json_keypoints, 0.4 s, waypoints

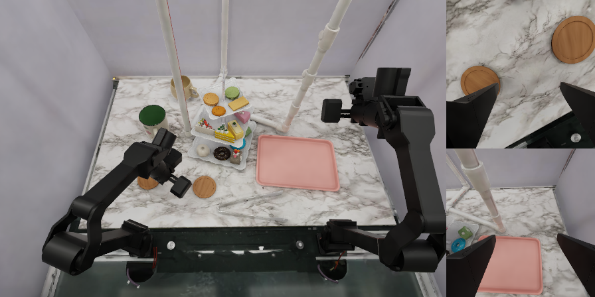R 328 -321 307, 70 -3 -71, -4 -100 1, 84. L 200 223 79, 11 -8 -99, -57 -82 0, 85. Camera -106 44 850, 49 -1 -87, -1 -100 0
{"right": {"points": [244.0, -316.7, 392.2, 330.4, -268.6, 306.5, 326.3, -372.7, 307.3]}, "left": {"points": [187.3, 232.0, 198.3, 170.4, 179.7, 79.4, 229.9, 266.1, 79.3]}}

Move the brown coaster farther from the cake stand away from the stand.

{"right": {"points": [244.2, -316.6, 392.3, 330.6, -267.8, 306.5, 326.3, -373.7, 307.4]}, "left": {"points": [193.4, 305.7, 198.8, 207.6, 251.5, 80.2, 212.0, 357.4, 79.7]}}
